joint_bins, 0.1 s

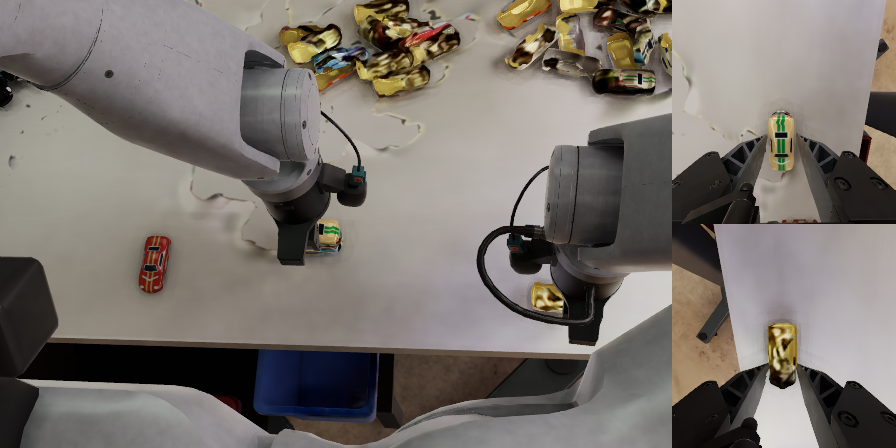R joints 16 -32 -70 -110 41 30 18, 264 -300 19, 0 -1 -100, 100 -10 0, 30. L joints 164 103 -116 -89 -103 25 -11, 333 -11 37, 0 0 -100, -100 2 0, 34. Camera -3 -202 864, 38 18 -91, 7 -98 -16

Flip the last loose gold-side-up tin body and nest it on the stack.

136 132 128 126 129 123 136 83 125 127 127 125 127 129 128 141
